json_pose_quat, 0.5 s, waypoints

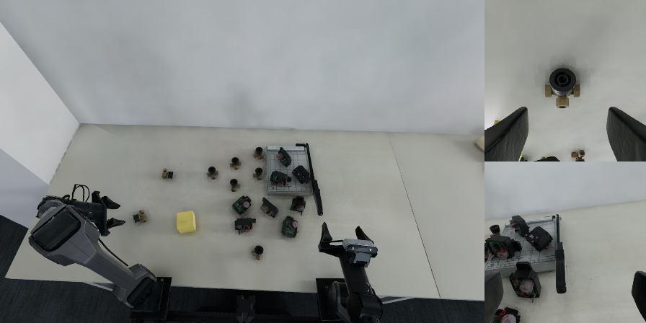R 179 -293 150, 96 0 -28, -4 -99 -13, 99. L 235 453 54, 26 -43 -86, 87 49 2, 60. Camera -94 -2 937, 54 2 -84, 4 -100 0
{"right": {"position": [0.179, -0.293, 0.150], "rotation": [0.041, -0.799, 0.054, -0.598], "gripper": 0.099}, "left": {"position": [0.235, 0.453, 0.054], "rotation": [0.230, 0.489, 0.832, -0.124], "gripper": 0.060}}

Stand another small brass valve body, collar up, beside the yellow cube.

{"left": {"position": [0.235, 0.450, 0.049], "rotation": [0.233, 0.487, 0.832, -0.131], "gripper": 0.061}}
